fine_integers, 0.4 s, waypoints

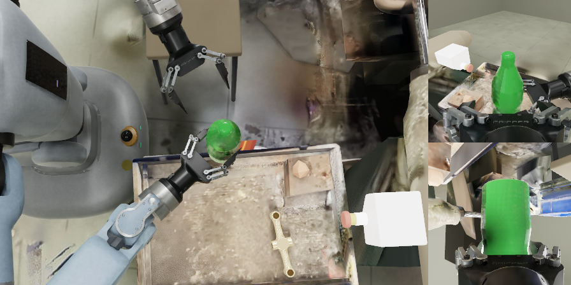R 460 -118 721, 73 65 -18, -66 75 0, 79. L 421 -57 825, 41 -74 -54, -88 -48 0, 104. Camera 421 -296 1656, 1 18 -98, 100 -5 0
46041,-11761,72092,-6347,16660,5269,7852,42053,-5672,82535,20623,-12232,11301,10360

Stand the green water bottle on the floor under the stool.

46044,-11767,72097,-6345,16663,5275,3809,45630,-13588,77936,20560,-12375,11189,10360
